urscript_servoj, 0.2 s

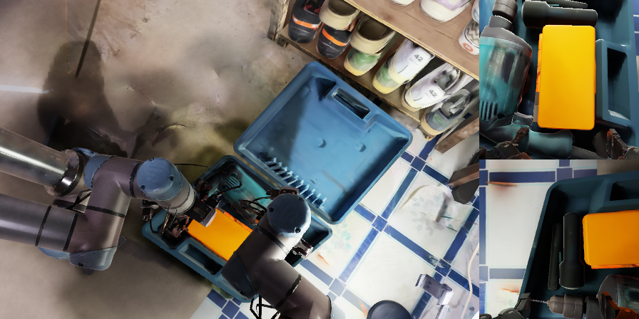R joints 94 -101 127 -115 -95 -1, 363 -122 153, 1 -9 -100, -11 99 -9, 81. L joints 32 -119 143 -122 -93 203, 256 83 132, 3 -13 -99, -98 -18 -1, 88. Camera 232 -101 1129, 20 20 -96, 70 -71 0
servoj([1.6458, -1.7564, 2.2086, -2.0144, -1.6566, -0.0215]) # right
rq_move(19) # right
servoj([0.5633, -2.0700, 2.4981, -2.1323, -1.6201, 3.5381]) # left
rq_move(0) # left

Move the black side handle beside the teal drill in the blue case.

servoj([1.6438, -1.7805, 2.1792, -1.9639, -1.6566, -0.0253]) # right
